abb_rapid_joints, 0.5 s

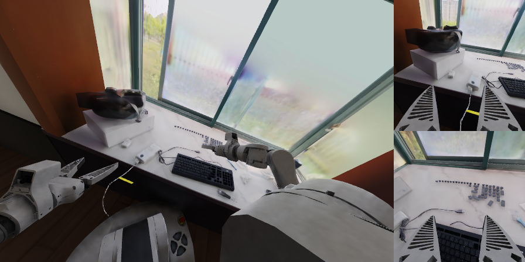R joints -89 -30 51 -143 101 -66 -50, 389 -443 175, 68 -13 -72, -29 -95 -11, 119. L joints 98 15 -10 -153 -16 41 -21, 404 117 168, 78 -47 -42, -46 -88 12, 119. Base. Head -29 44. Camera 51 -3 653, 63 -51 -59, -40 -86 31
T_ROB_R: MoveAbsJ [-89.3,-29.5,50.5,-143.4,101.2,-66.2,-49.8], vmax, fine, tool0;
T_ROB_R: g_MoveTo 118.9;
T_ROB_L: MoveAbsJ [97.7,15.0,-9.9,-152.6,-15.5,40.7,-21.2], vmax, fine, tool0;
T_ROB_L: g_MoveTo 118.5;
Set_base [0.0,0.0,0.0];
Set_head [-29.4,43.7];

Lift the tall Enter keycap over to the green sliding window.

T_ROB_R: MoveAbsJ [-86.3,-76.1,39.4,-92.9,131.5,-60.1,-54.8], vmax, fine, tool0;
T_ROB_L: MoveAbsJ [74.5,30.2,2.0,-140.3,-14.2,46.0,-30.9], vmax, fine, tool0;
